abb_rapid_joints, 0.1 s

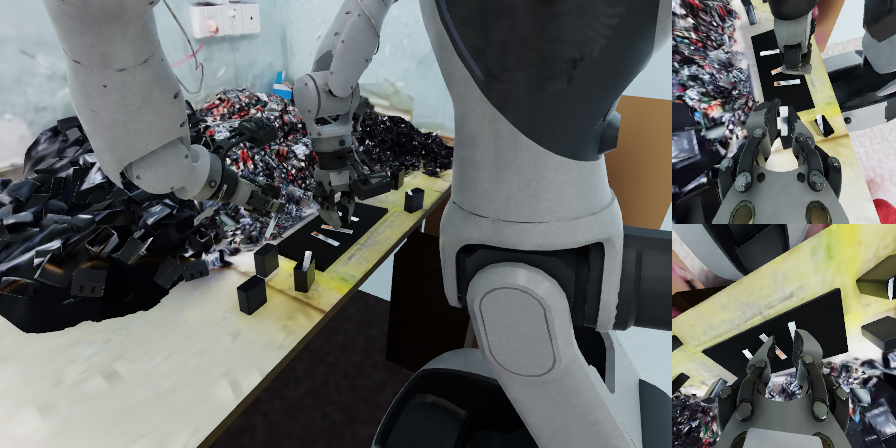R joints 13 -93 -44 -90 -49 -42 16, 261 39 56, -18 8 -98, 42 91 0, 23. L joints -11 -45 54 -87 56 -33 39, 326 149 126, -20 -78 -59, -97 25 -1, 9. Camera -111 654 472, 45 -73 -51, -85 -53 0
T_ROB_R: MoveAbsJ [12.7,-93.0,-44.0,-90.2,-49.0,-41.8,15.5], vmax, fine, tool0;
T_ROB_R: g_MoveTo 23.4;
T_ROB_L: MoveAbsJ [-11.5,-45.0,53.5,-86.8,55.8,-33.4,39.0], vmax, fine, tool0;
T_ROB_L: g_MoveTo 8.8;

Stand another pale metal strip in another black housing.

T_ROB_R: MoveAbsJ [13.0,-96.3,-44.7,-89.4,-51.4,-42.2,15.9], vmax, fine, tool0;
T_ROB_R: g_MoveTo 23.8;
T_ROB_L: MoveAbsJ [-9.4,-43.3,53.3,-86.3,54.6,-31.7,41.0], vmax, fine, tool0;
T_ROB_L: g_MoveTo 0.0;
